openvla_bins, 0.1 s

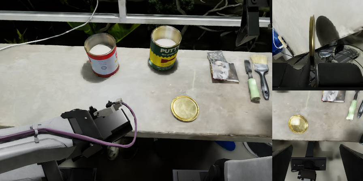R 274 -115 379, 2 3 100, 100 -1 -2, 87. L -205 102 541, -40 -20 89, 37 86 36, 6. Camera 586, -1 -50 -87

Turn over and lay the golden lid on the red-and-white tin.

128 128 128 128 128 128 255 128 129 128 128 127 128 0
